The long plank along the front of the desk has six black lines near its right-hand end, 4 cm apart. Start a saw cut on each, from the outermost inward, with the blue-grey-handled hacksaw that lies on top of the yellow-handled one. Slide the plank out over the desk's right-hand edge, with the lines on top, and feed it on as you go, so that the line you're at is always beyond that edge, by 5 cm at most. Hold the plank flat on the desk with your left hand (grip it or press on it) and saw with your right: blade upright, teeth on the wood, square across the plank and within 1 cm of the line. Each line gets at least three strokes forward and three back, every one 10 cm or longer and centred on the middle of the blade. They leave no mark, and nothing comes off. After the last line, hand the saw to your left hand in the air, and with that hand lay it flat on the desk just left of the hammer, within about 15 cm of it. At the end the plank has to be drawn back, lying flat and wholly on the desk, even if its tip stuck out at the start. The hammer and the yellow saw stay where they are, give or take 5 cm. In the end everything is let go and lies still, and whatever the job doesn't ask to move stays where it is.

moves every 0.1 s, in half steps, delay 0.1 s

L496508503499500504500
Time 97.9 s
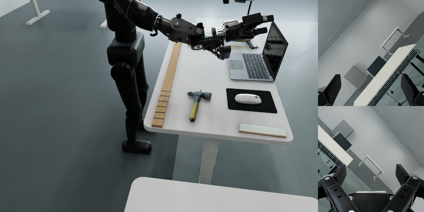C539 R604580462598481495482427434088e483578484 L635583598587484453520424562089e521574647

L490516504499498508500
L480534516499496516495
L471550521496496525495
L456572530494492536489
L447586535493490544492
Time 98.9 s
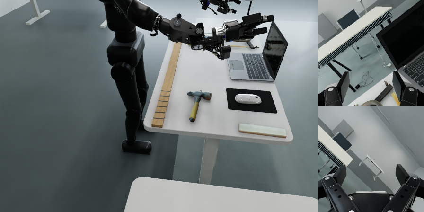C539 R604580462598481495482427434088e483578484 L615614607588534466547453574066e508582665

L436584543493476552491
L438578541492474550492
L437578535490474550500
L436574531487472553500e517474513
L437572533487470553500e535446526
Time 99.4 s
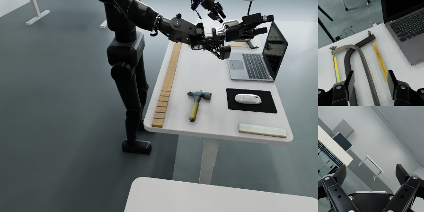C539 R604580462598481495482427434088e483578484 L598636617568570479545482588053e505584666

L451556557492468548500e537438528
L463544565491466544500
L474528551491472532500
L480522538494480523500
L486516527497486517500
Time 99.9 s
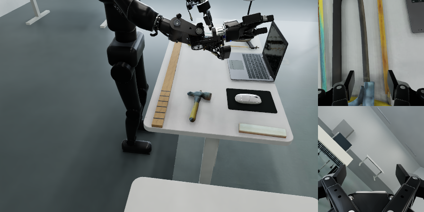C539 R604580462598481495482427434088e483578484 L584650625540590483524507597053e511575670

L496508521498490511500
L502500512
L504498510e507486505
L503496506e505488505
L505494507
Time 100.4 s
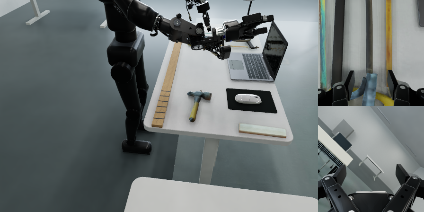C539 R604580462598481495482427434088e483578484 L582652628534592483518511598053e513572670

L505496505
L503498504
L501500504
hold
hold
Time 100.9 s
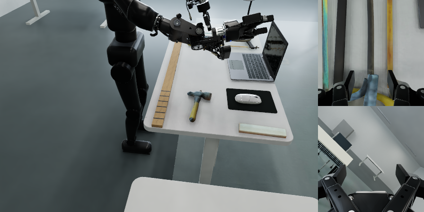C539 R604580462598481495482427434088e483578484 L583652628535592484518510598053e513571670

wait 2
L502506500
L506512499
L511528494
L513542482500502500500e525496467
L513548480e527496459
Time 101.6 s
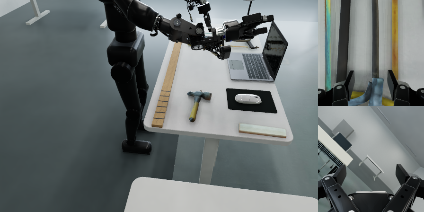C539 R604580462598481495482427434088e483578484 L584656630535592485517509598053e514572669

L523538480
L517536479
L508536478
L507530481
L507526483e516502461
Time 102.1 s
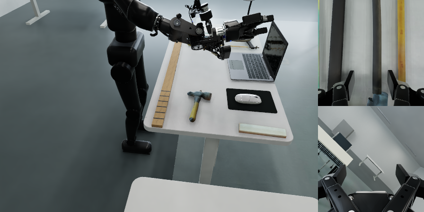C539 R604580462598481495482427434088e483578484 L589666628536592485517509598053e518573659

L505518483e513498469
L507506485
L501504484500500500460
L498504486500500500460
L498502486498502500460
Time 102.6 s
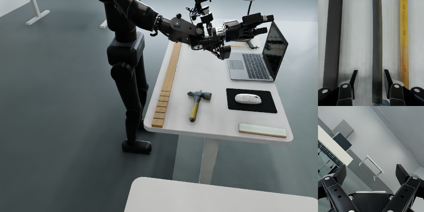C539 R604580462598481495482427434088e483578484 L590669627536592486517509598032e520573655

L499502492500502500477
L497504494500502502484
L497504494500502502484
L497502494500500500484
L497502494
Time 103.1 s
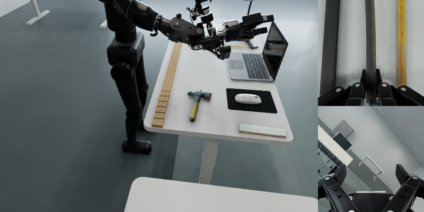C539 R604580462598481495482427434088e483578484 L590669627535592486518509598016e520573654

L497502494
L497502494
R497502507496498501500 L497496494
R494502511494494501500 L497490494
R484506525485488505494 L498470498
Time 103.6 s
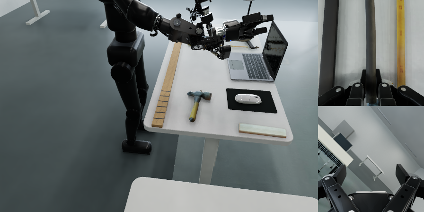C539 R604580463598481496483426434088e482578483 L589668625535592485518509598016e520573655

R478510536477482506494 L505452507
R466516550469474507481 L505436505497502496490
R460518560463470508484 L504428499495504493490
R451520571457466509476 L496426489490506488490e492450562
R447522578453462510484 L489430482485510482490e485450566
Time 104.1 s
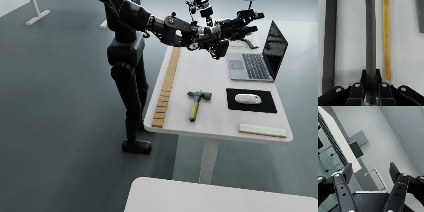C539 R597583477597489521500411454067e476576476 L587657623536591481520512597016e518568665

R445522579451462508480 L480426467478516475490
R446520574453464508488 L472426456473518472490
R448518576454464506493 L453430441469524473490
R448518576454464506500 L450426432467526471490
R448516576456464504500 L450430423467526473490
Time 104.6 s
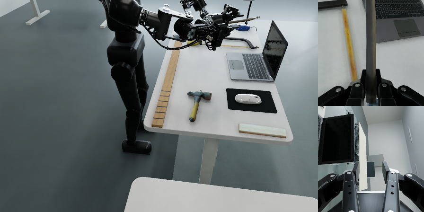C539 R584590498584512552516401497044e469568469 L579639609549574454541527587016e512561679

R448514576456466504500 L450434419470526477490
R448516574458468503500 L452440413470526481490
R448514574458468501500 L453442407471526483490
R449516572458470501500 L454448400471526487490
R450514574460470501500 L450450387470528491490
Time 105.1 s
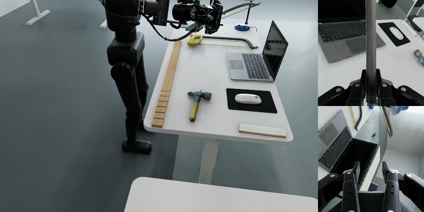C539 R570595517566538565514409539044e467560466 L567624588546549427565537566016e508562682

R449514572459472499500 L454458384473526495490
R451514571459472499500 L455462382473524499490
R454512565464476500500 L458466385476520500490
R460510560467480500500 L461470391478518502490
R466508550475484498500 L468478410483514505490
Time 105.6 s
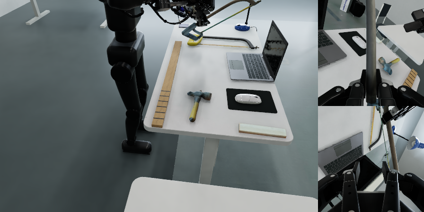C539 R557600534550563559501431572044e470555466 L556617560530531410577548542016e512571672

R473504543481486497500 L475480423485512505490
R482504527487492498500 L483484446488508502490
R489502518492494499500 L487486462492506501490
R495502507 L494488479494502501490
R497500505e504488501 L496488489e497510494
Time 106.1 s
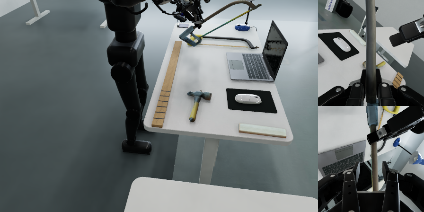C539 R553601540547569556496439579044e473553467 L552616549524525406578553535016e514575664

Re502488500 L499490492
L497492494
L497492494
L497490494
L499490494
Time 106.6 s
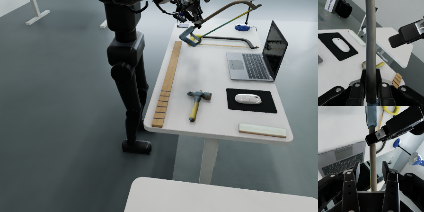C539 R553601541546569556495439579044e473552467 L552615549524525406577553534016e514576664

L499492496
L500496498
hold
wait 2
R505504505
R508508511496500501500
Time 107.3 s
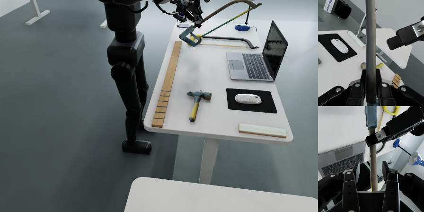C539 R553601541546569556495439579044e474552468 L552614548524524406578553533016e514576664

R514516520492500501500
R517520529492498501500
R518524531e536494522
R517524526496498501500e532490519
R515520518
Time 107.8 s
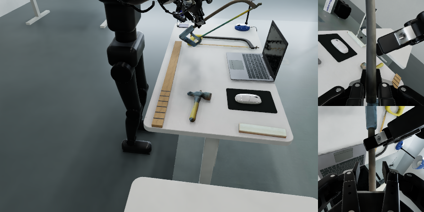C539 R556606546545572553496442582044e480553471 L552614548524524406578553533016e514576664

R515516518
R510514512
R505510507
R503506504500500500460e507486503
R500504502500500500460e504482501
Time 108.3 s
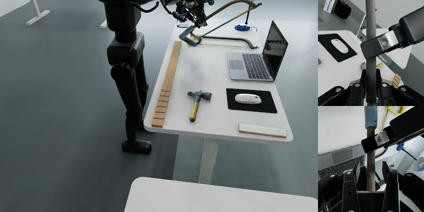C539 R558610549545572553496443582032e484553474 L552614548524524406578553533016e514576664

R504498499500500500468
R504498497500502500485
R504500497500502500485
R502500498500500498485
L498500500500500500518
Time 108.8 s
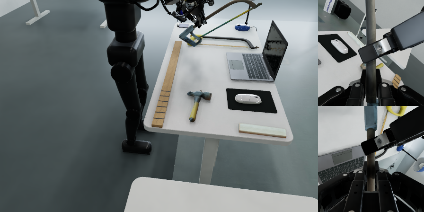C539 R559610549545572553496443582015e484551474 L552614548524524406578553533016e514576664

L498500500500500500518
L497500509502500500515
R503496504 L499504518
R503496504 L495500543
R501496504e504486501 L492496562502500502500
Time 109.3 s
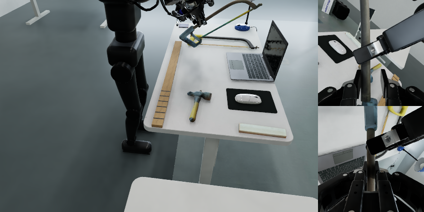C539 R559610549545572552496443582015e484551474 L550612550523523405578553532033e514574666

R500494500e502482502 L495492556508504509500
R497492496500500502490 L501494540515506514500
R490486490498500502490 L506484509521516517500
R485484482496498503490 L504480487526522522500
R474478478488488500490 L501468473523526518507
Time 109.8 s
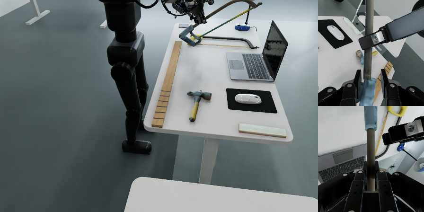C539 R557608548544573552496444583015e484548473 L548610556510535407574560531033e515567670

R468476477483480497490 L484468464519530515507
R464480482477474494490 L477474472514526510508
R463486484474470492490e491460497 L472480478509522505505
R470492491479474494490e496464501 L478490488506516501500e520462476
R481492495485482494490 L487498494504510499500e516462485
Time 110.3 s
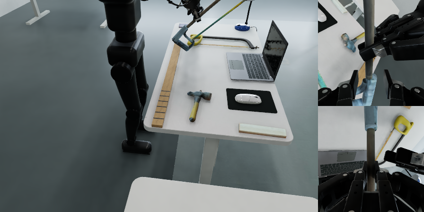C539 R549604543536581547476459588015e481541472 L542604550486547413573565523042e524558660

R491496497493492497490 L500496498
R496500499
L503504504
L503506504
L503506504
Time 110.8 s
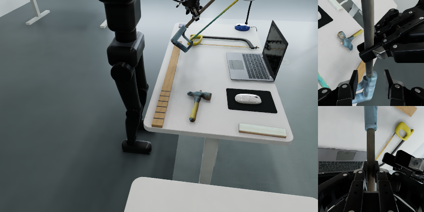C539 R547603543535582545470464588015e480539472 L541603549483547413574564520043e526554658

L502504502
hold
hold
hold
L499504496
L498508490498504500500
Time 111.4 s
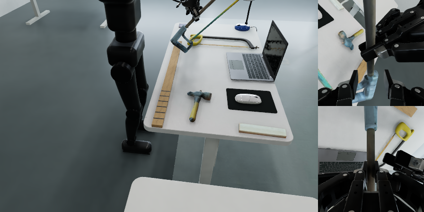C539 R547604543535582545471464589015e480539472 L541603549484548414574564521043e526554658

L496514474496510501500
L494520465494512501500e512506451
L489518461494508501500e510502454
L490512463496506501500
L488508468
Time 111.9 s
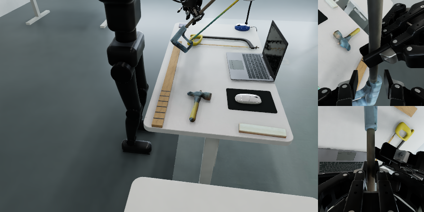C539 R547604543535582545471464589015e480539472 L541608543478545413575565515043e528556651

L491510471
L493508481
L494506489
L497504494500500498460
L497502496500500498460
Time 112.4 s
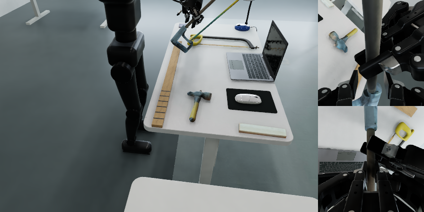C539 R547604543535582545471464589015e480539472 L539609539477544413575565513037e528557646

L496500499500500500469
L500502500502500500484
L500502500502500500484
L500500500500500500484
R500500502500500500519
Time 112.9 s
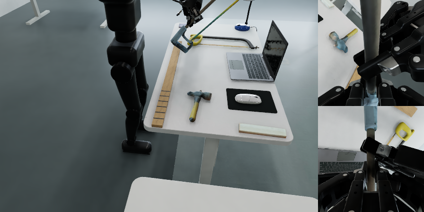C539 R547604543535582545471464589015e480539472 L539609538477544413575565514016e528557646

R500498502500500500519
R498496498500500500516
R492498491 L497492496
R484478480 L497492496
R479460473e467464487 L499494496
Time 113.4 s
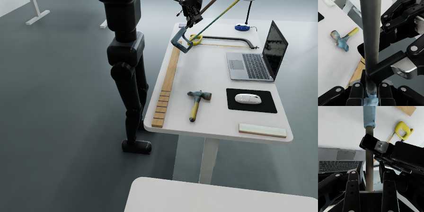C539 R546602543535582546471463588033e479538471 L539610539477545414575565514016e528558646

R476464470496504503500e465462488 L506496497500498500490
R473476470496508503500 L507498495498496502490
R470508477495512507500 L518498487497486507490
R468536481494518513500 L529498481495476509490e498506500
R461556486493526515500 L540498475494464513490e494516503
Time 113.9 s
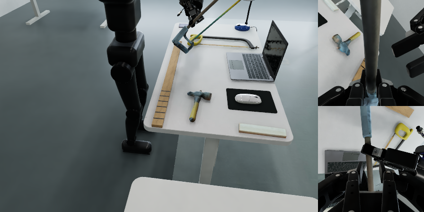C539 R540597537535584542478464591033e473532469 L542609537483543411572567519016e528559646

R459564487491534516500e505482507 L546498472493458517490
R459570485491540516494e517480513 L546500470490452522490
R468566481488544514494 L537506469488448524490
R475562482490550512495 L518506475488452526490
R481560483490554510500 L503508479488458526490
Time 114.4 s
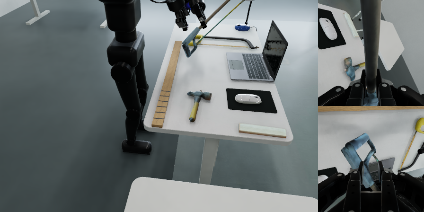C539 R533612533537590523518469593028e476529472 L556608530517535408547580539016e525566646

R493546483489552504500e561468559 L487510486490466524490
R498540486490550502500e561486559 L476510492491472520490
R502532489492542501500 L469508495493480515490e472546501
R503528491494534503500 L469506497494486513490e472540503
R501520494498524502500 L473508499496492511490
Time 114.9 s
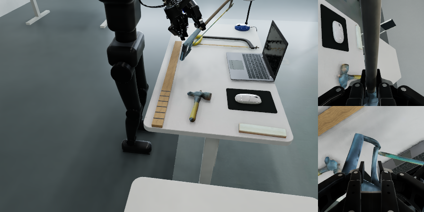C539 R533622529540592500559475577027e489525483 L555610529536533413521588542016e520576646

R499514496498514500500e517488528 L480506499497498507490
R497508496498506500500e510482523 L489500498
L493498497
R497502496 L495496497
R495504497 L495496497
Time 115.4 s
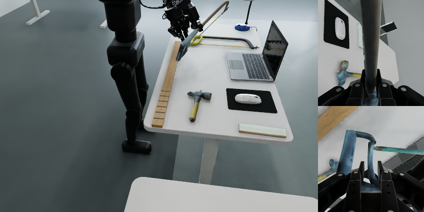C539 R534624528540591496565475571027e492524487 L552611529537533413516590541016e518579646

R495504497 L495496497
R496504499 L496498499
R498502498
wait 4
R502506500
R504514499
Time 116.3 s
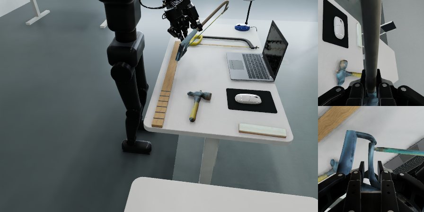C539 R533624528540592495566476571027e492525488 L551611528537533413516590541017e518579646

R510526498502502500500
R514536498e521504525
R514536498e524500532
R516530499
R514526502500500498492
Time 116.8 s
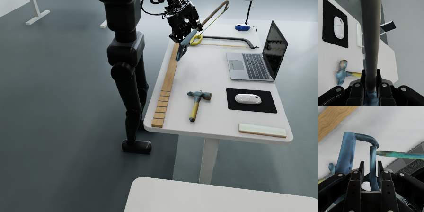C539 R536631527539592495567475570027e496526491 L551611528537533413516590541017e518579646

R510526500500500498492
R508518501500500498495e514498524
R506512499e511490527
R504504499498498500480
R502500500500498500480
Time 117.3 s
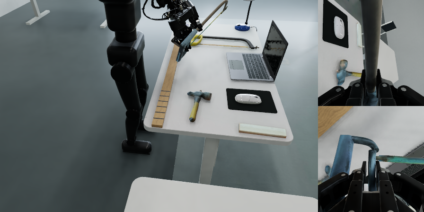C539 R538636527540591495566474570017e499528495 L551611528537533413516590541017e518579646

R500500498500500500486
R500500498500500500486
R500500500500500500486
hold
L502500500500500500517
L500500500500500500517
L499498506500500500515
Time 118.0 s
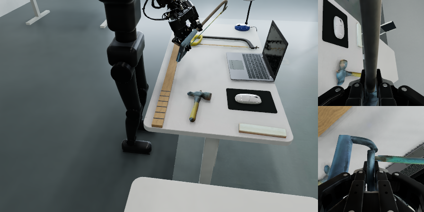C539 R538636527540592495566475570014e499527496 L551610528537532413516590540023e518579647

R505498503 L494504511
R505498503e505490515 L490500534
R504498501e505488517 L485494551
R501498496 L483498564506500497500
R499500494498502500490 L485506567507502495500
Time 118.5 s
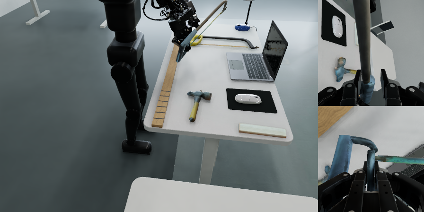C539 R538636527540591496566474571014e499526497 L548607534536531412518590539033e517578653

R490502475496506501490 L489524565512508490500e484490560
R481504461496510501490 L494536562516514485500e485486551
R469506436494514501490 L494548570519520480500
R462508423492518501490 L494556580522524476500
R450512401488524502490 L495562590526526473507
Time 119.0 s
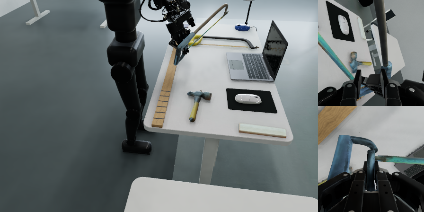C539 R533637518539591489571478567014e497526494 L543612548528535411536582544033e514574666

R442514390488526502490e479494475 L498562596525526471507
R435516381487528504490e479494473 L499562598525528471513
R437512381485528505490 L499562598525528471510
R437514383487530506490 L499560598526528473515
R431516382487532506490 L497558598526530473510
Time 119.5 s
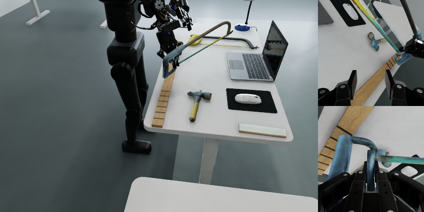C539 R519640490532590470585487551014e492526486 L540626568514547413568560543048e512564676

R433516384485532507490 L498556596524530474508
R431516384483530509490 L498556596524530474500
R432516386483530509490 L498554594522530474500
R427518385483532509490 L498550594522530476500
R425518385481532509490e503522495 L498550594522530476500
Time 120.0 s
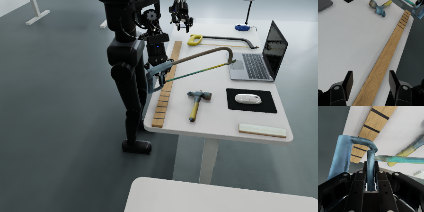C539 R501645460513586451597500526014e487531479 L536640592500562422592532525058e511557681

R423518385482532511490e513526502 L498548592520532476500
R428518391480530512490 L496548592518532477500
R428518391480530512490 L498548592518532477500
R426518399482528513490 L497544586515530479500
R431514406482528511490 L497538578513526480500
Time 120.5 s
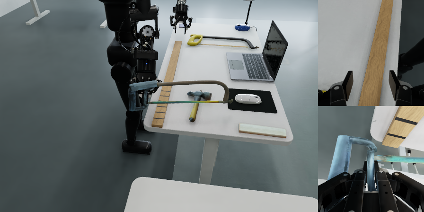C539 R485650436492578438599511501014e487538477 L533650611492573432599511500058e510555683

R446510424483522509490e516544509 L497532563511520484500
R457510440487516508490e521540515 L497526553510516488500e508490497
R479506459491508506490 L501518538507510493500e511488492
R487500472492506503490 L508508523503506493500
R493498485 L507504507
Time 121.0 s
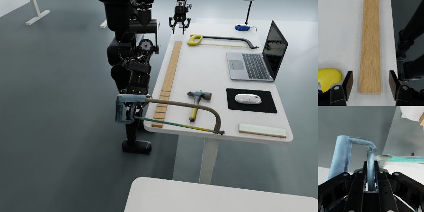C539 R473653421476571433597518484014e489547478 L532657623489578439599500483058e510553683

R499496492 L501504504
R503496495 L500504502
R503496495 L498504502
R503496495 L498504502
R503496495 L498504502
R503496495
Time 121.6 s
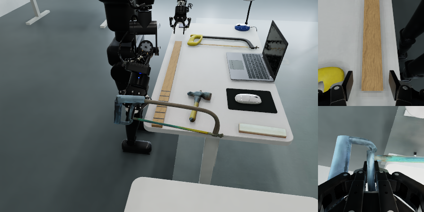C539 R472653420475570433597518483014e489548478 L532657624490578439598499483058e511553683

R502498498
hold
hold
L500508500
L500514500
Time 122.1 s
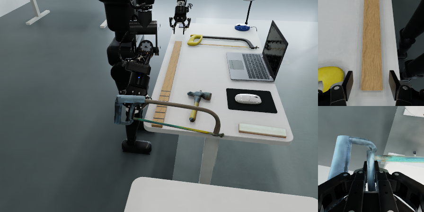C539 R473653420475570433597518483014e489548478 L532657624490579439599499483058e511554682

L498530498
L498544498
L494546499e516528473
L493540497e516524473
L503528493
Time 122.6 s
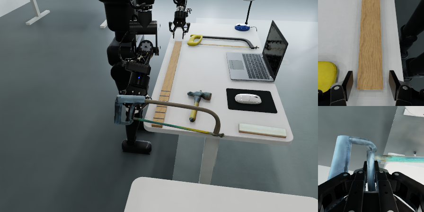C539 R473653420475570433597518483014e489548478 L532667625490579439599500483058e512560678

L503524493
L498524498
L498520498
L498512498
L498508498e510500488
